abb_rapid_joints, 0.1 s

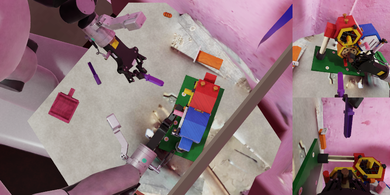R joints 57 33 -101 -60 -38 -25 -47, 489 4 93, 33 94 1, -1 -1 100, 15. L joints 28 0 16 -131 -22 45 12, 359 73 103, 78 -33 -54, -12 -92 38, 12. Camera 459 -202 1343, -5 17 -98, 96 29 0
T_ROB_R: MoveAbsJ [56.7,33.1,-101.3,-59.7,-37.7,-24.7,-46.5], vmax, fine, tool0;
T_ROB_R: g_MoveTo 14.8;
T_ROB_L: MoveAbsJ [28.4,-0.1,16.1,-130.9,-22.2,44.6,11.9], vmax, fine, tool0;
T_ROB_L: g_MoveTo 12.3;

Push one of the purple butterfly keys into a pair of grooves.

T_ROB_R: g_MoveTo 0.0;
T_ROB_L: MoveAbsJ [26.1,1.0,17.3,-130.0,-26.3,43.6,15.5], vmax, fine, tool0;
T_ROB_L: g_MoveTo 0.0;
